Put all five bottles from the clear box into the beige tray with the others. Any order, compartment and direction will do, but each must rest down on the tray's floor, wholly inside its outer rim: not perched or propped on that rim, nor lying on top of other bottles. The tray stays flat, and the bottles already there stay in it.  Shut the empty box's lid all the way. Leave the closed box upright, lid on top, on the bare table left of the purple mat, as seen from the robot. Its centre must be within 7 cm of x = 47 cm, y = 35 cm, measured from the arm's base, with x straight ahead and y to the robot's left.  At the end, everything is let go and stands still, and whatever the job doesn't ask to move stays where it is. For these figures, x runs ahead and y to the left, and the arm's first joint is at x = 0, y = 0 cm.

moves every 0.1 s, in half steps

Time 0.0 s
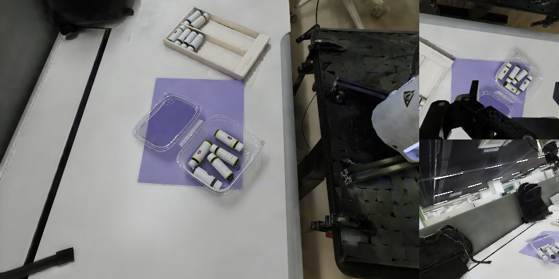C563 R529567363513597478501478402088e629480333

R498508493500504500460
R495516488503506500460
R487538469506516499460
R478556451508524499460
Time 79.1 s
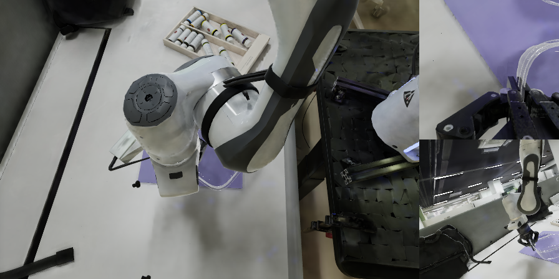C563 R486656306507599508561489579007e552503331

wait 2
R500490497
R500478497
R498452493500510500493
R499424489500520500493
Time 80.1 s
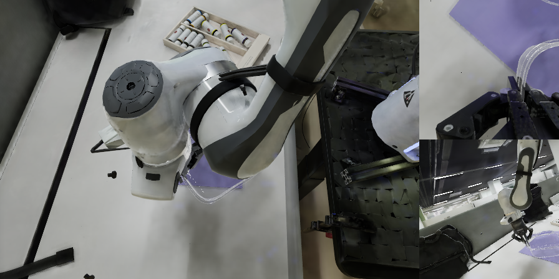C563 R482647300505600504583493555007e556500329

R497482451498586499493
R494488454500588497493
R491492454500590497493
R488494454498590496493
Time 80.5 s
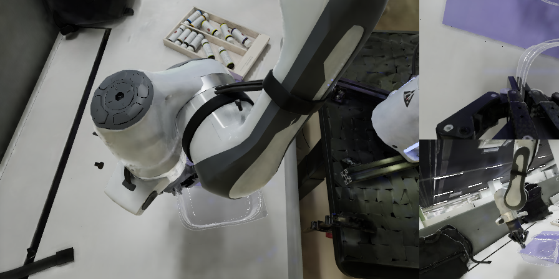C563 R480646293505600501598495520007e556500325

R487496453499590494493
R487498453498590493493
R485500452499590492493
R485500452498590490493
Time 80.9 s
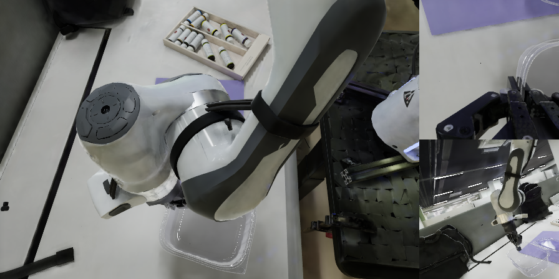C563 R478646285505600497595494470007e555502321

R485510452498586490493
R486518455498584490493
R491532467499564492493
R495542478499544492493
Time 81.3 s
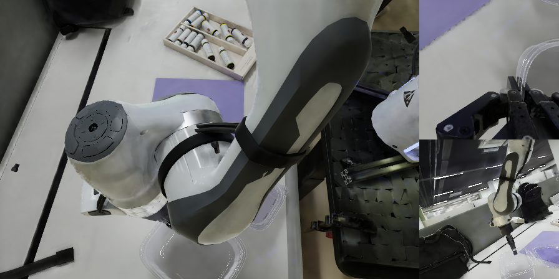C563 R476648279506600494578491438007e553504317

R496546489499524494493
R495546496498514496493
R494536498498508499493
R494528498
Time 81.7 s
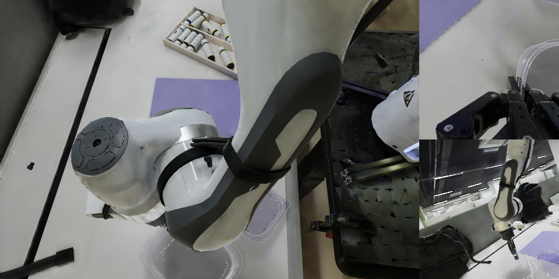C563 R476655278508599494572490431007e549509315

R495516496
R498508496
R498502496
hold
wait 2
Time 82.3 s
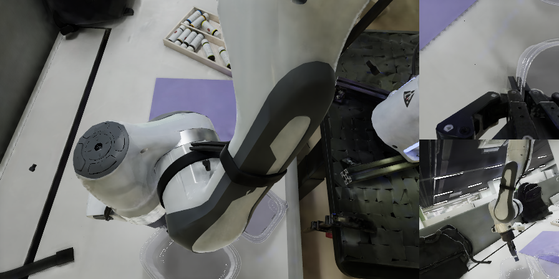C563 R476656278508599493572490431007e548510315

R498502499498502499540
R498502499498502499540
R498502499500500500540
R500502500500500500532
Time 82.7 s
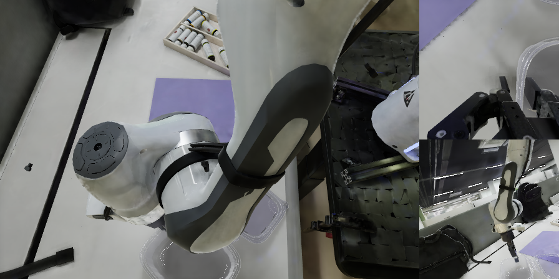C563 R475657278508599493571490430032e548510315

R500488500500500500522
R500476500499500502513
R499444504498500499505
R499414507
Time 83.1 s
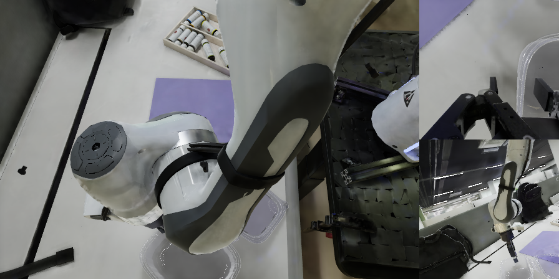C563 R474655277507600493571490430050e548510315

R513412531486500486500
R527420556474498471500
R539450579464496462500
R542478591457496457500
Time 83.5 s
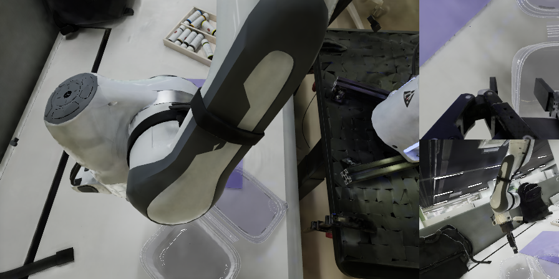C563 R476646284518597483567475430050e550506322

R543496587453494456500
R540506574450494454500
R534512562449494455500
R528512557446496456500
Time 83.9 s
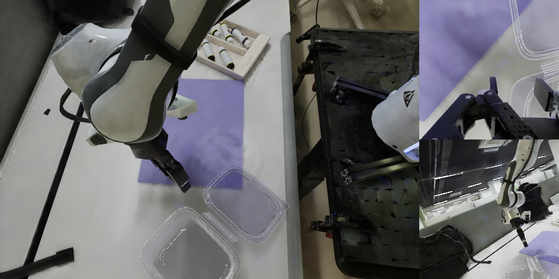C563 R482647298536587467560451436050e546510334

R524512556445496457500
R521510559445496457500
R519508559445498457500
R517508561443498459500
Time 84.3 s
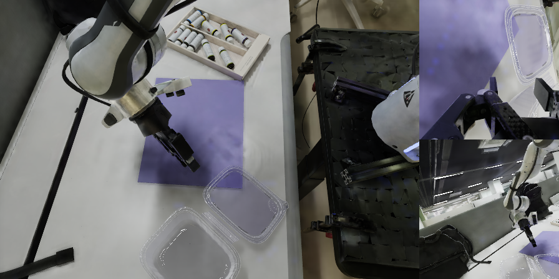C563 R488650308555567450545426450050e540524346

R527512543448500462500
R535518526453500469500
R541518495465500479500
R544512469475498490500
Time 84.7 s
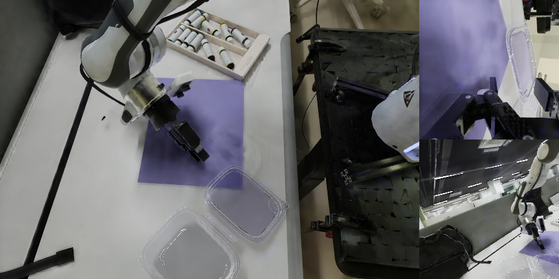C563 R495657315564545438529411465050e536541355

R537500458483498496500
R534488458487498500500
R530490470490498502500
R526492478492500504500
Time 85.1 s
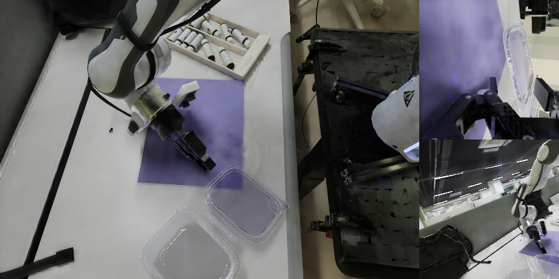C563 R499657310566541437527409469050e535543355

R523494485493500505500
R520494488493500505500
R519494490495500506500
R518494491495500506500
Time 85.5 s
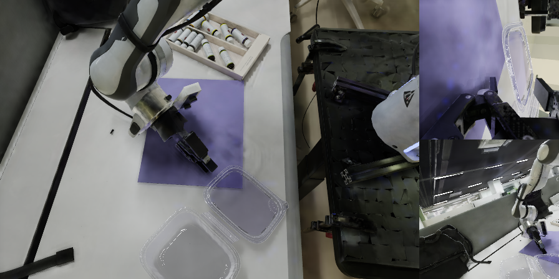C563 R499658309566541437527409469050e535542355

R516494493493500505500
R516492493495500503500
R515492494495500503500
R515492494495500503500
R515492494495500503500
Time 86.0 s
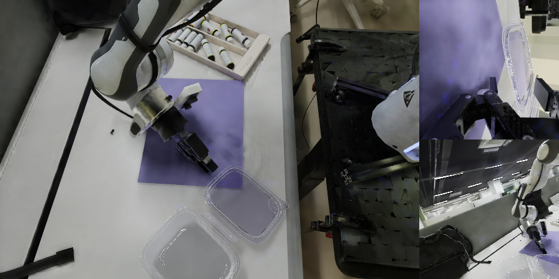C563 R500658309566541437527409469050e535541355

R515492494495500503500
R514494496495500503500
R510494498
R504494501
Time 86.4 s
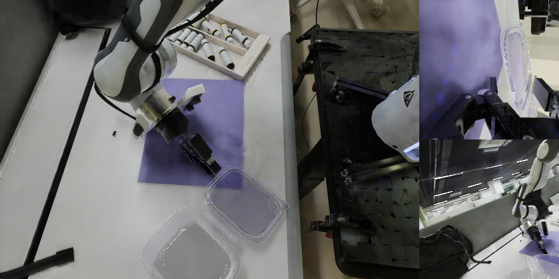C563 R501657308566540436528409471050e536540355

R500494503
R499494502
R497494503
R497494503
R497494503
R497494503
R497494503
R497494503
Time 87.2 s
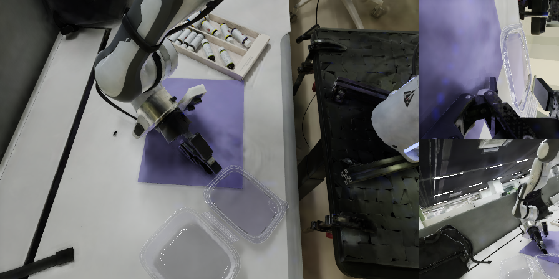C563 R502657308566540436528408471050e536540355

R497494503
R497494503
R496494502
R497494500
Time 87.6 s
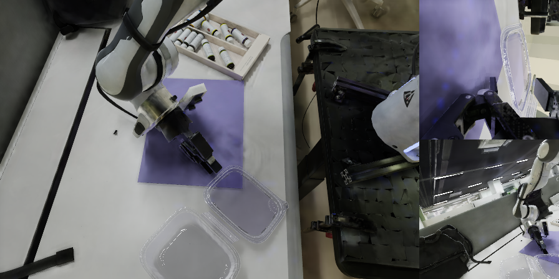C563 R502657308565540436528408472050e536540356

R497494500
R505494491
R513496485
R524496473
R534496465
R540494461
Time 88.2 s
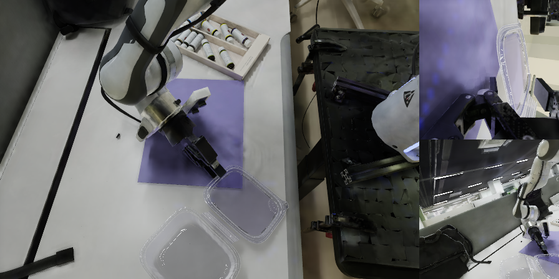C563 R505657305565540436528408472050e536538355

R543490457500500497500
R537470471494502485500
R527452483490504471500
R517430496496508455485
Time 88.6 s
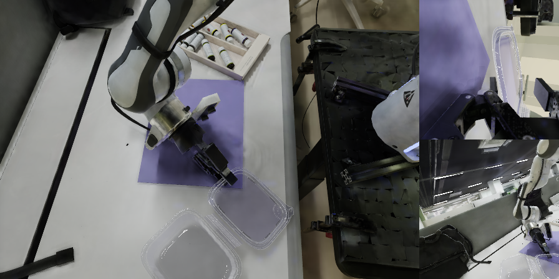C563 R511654300567533434522406474048e537536355

R509416505506512440485
R498410506524516429489
R489408504539518424500
R478408495552516421500
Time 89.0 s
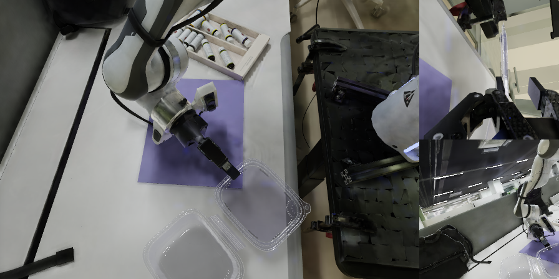C563 R513642300569518430488407465036e537535356

R473406488561512423500
R464408478565510427500
R457412467567508431500
R452420458569506432500
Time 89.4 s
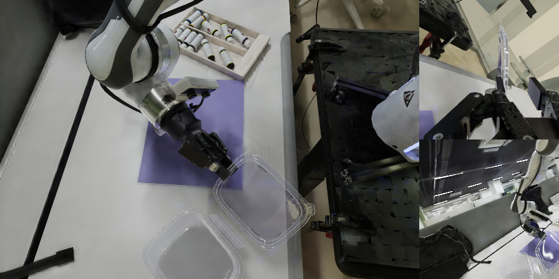C563 R508630296568514428455431443036e538531352

R447428454567506434500
R443442450569508435500
R437452448569510438500
R434466445568512442500
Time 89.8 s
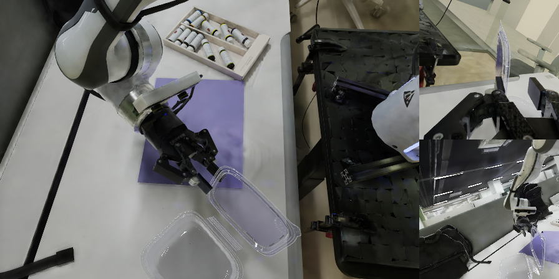C563 R500623288568517429435468431036e537529345

R432474444566516445500
R431486443564520447500
R429498442563524448500
R428514443562528453500
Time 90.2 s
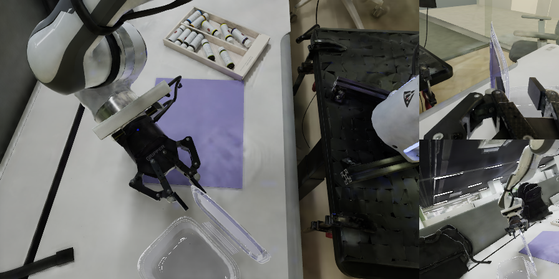C563 R491620279564522427424506435036e536529339

R429528442560532456500
R436542445556532458500
R444550446550530458500
R455558450546528460500
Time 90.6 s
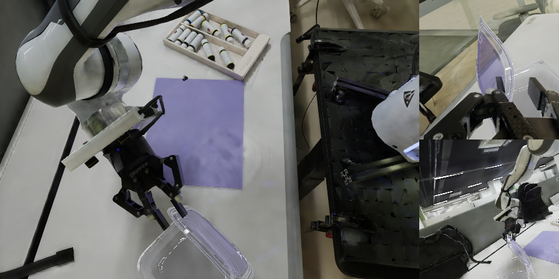C563 R483624273557530423419532452036e536529335

R463566451542526462500e484538450
R466568456539526462500e485540452
R469568459539526462500
R471562466539528459500
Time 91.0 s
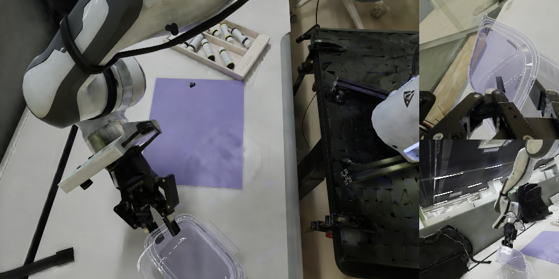C563 R479634267550536421421555475036e534532329

R470558473538530456500
R462542492535524467500
R456530510532520477500
R448516522529514490500
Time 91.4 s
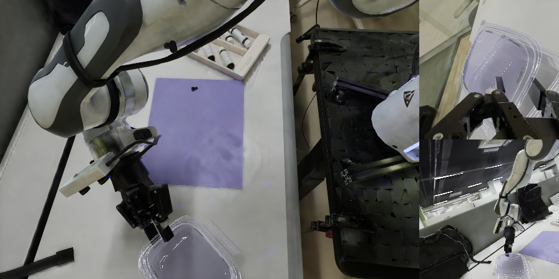C563 R475641268545542421427568495036e534533327

R444508527527510496500
R451502522523506498500
R462498515520502498500
R474498507517500498500
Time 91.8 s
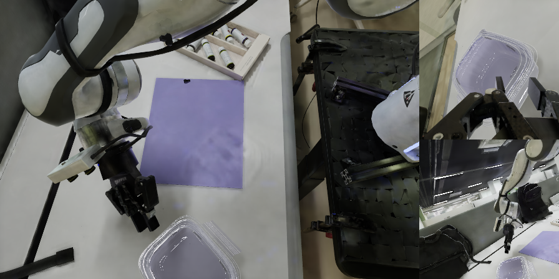C563 R468641273540549422426567505036e534533327

R483500502515498497500
R491502498513496497500
R495502496511496496500
R498502496509496495500
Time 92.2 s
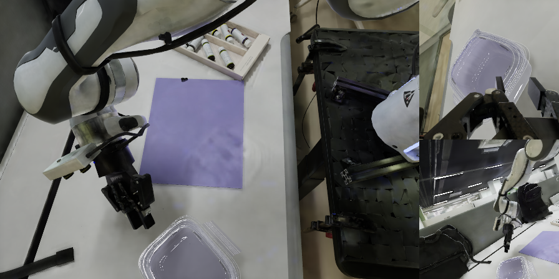C563 R466641274538551423426567507036e534533327

R499500494509496495500
R501500493509496495500
R501500493509494495500
R502498491508494494500
R502498491507494495500
R502498491507494495500
R502498491507494495500
R502498491507494495500
R502498491507494495500
R502500491507494495500
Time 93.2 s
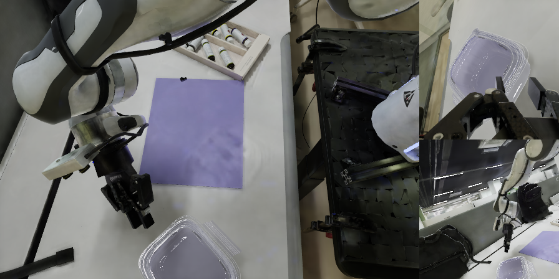C563 R465641274539552424426567508036e534533326

R502500491507496495500
R502500494504496495500
hold
hold
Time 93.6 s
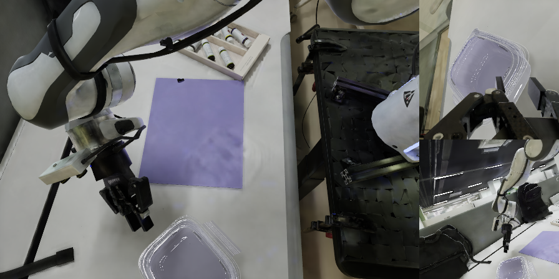C563 R465641273539553425426567509036e534533325

hold
hold
hold
hold
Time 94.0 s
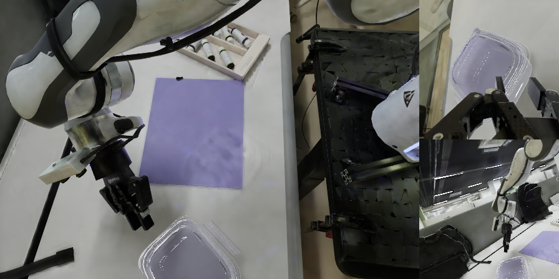C563 R466641273540553426427567509036e534533325

R501504498
R501504498
R500504500
hold
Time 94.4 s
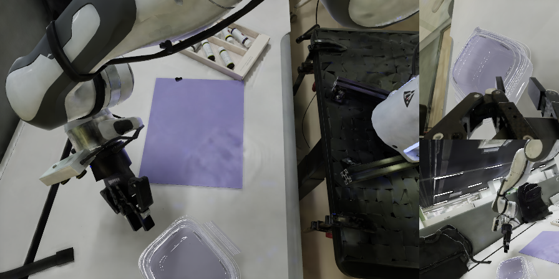C563 R466641273541553426427568508036e534534325

hold
R500494503505500504524
R500488503509500505524
R502468510520500511521
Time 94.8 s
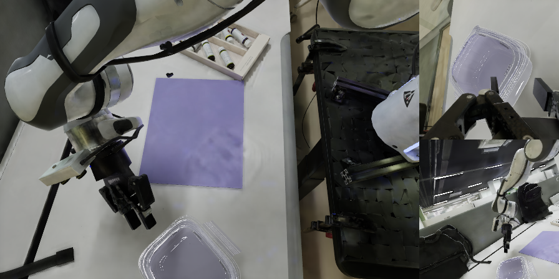C563 R466642273542554427427568508048e534534325

R504450514530502517511
R507438516536502522500
R516434516536504522500
R523442513529504519500
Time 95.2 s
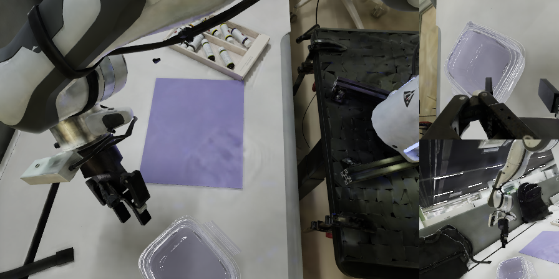C563 R463634275537568437421559518059e539523320

R527456514521504515500
R527474517517504511500
R524486518512504507500
R520492514508504506500
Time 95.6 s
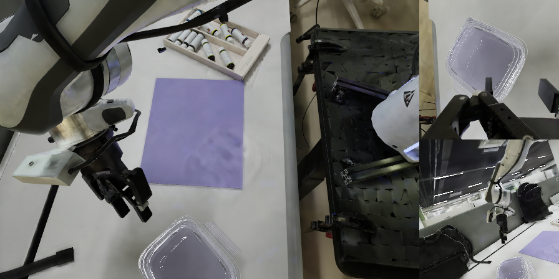C563 R465630276534575443419554522059e543516317

R518494510506504505500
R515496507503504505500
R515496504503504505500
R513496503503502505500
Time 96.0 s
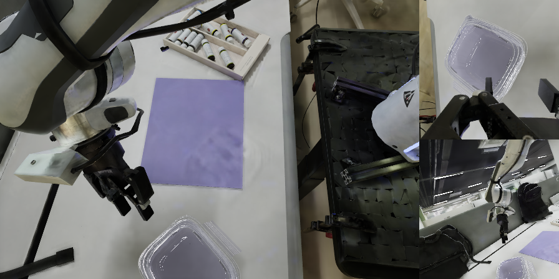C563 R465630276533576444419553523059e544515317

R513494503
R513494503
R512494505
R512496505
R512496505
R512496505
R512496505
R513496503
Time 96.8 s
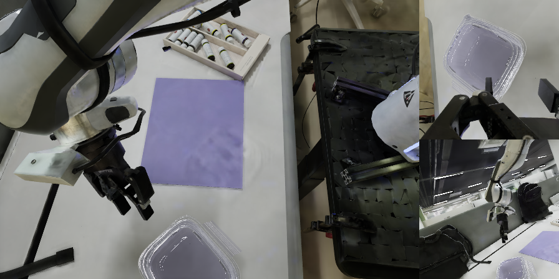C563 R465630277532577444418552525059e545514317

R514496501
R510500500
R506502499
R503504500
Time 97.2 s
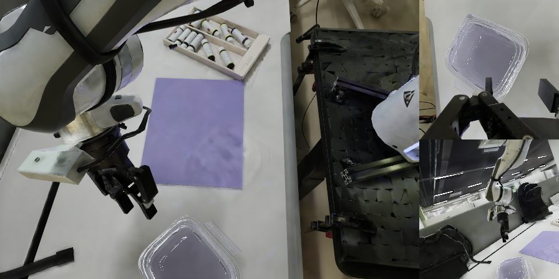C563 R467629277531577444418551525059e547512317

R501504498
R498504499
R498504499
R498504499
R498504499
R498504499
R498504499
R498504499
R498504499
R498504499
R498504499
R498504499
